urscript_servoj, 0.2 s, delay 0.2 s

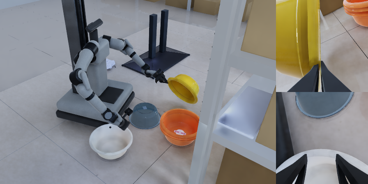R joints -48 71 -87 -89 41 -11 -43, 301 -244 159, 3 68 -74, 92 -31 -25, 44. L joints 14 72 -15 -105 24 -24 4, 460 315 204, 91 -34 -23, -41 -81 -43, 3. Camera 830 -1457 1333, -28 78 -56, 94 34 0
servoj([-0.8447, 1.2362, -1.5212, -1.5460, 0.7160, -0.1902, -0.7530]) # right
rq_move(129) # right
servoj([0.2399, 1.2541, -0.2595, -1.8275, 0.4187, -0.4255, 0.0622]) # left
rq_move(247) # left

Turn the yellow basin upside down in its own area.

servoj([-0.8607, 1.2864, -1.5440, -1.5443, 0.5506, -0.3057, -0.7173]) # right
rq_move(127) # right
servoj([0.2081, 1.2176, -0.2613, -1.8014, 0.1910, -0.3606, 0.0624]) # left
rq_move(255) # left
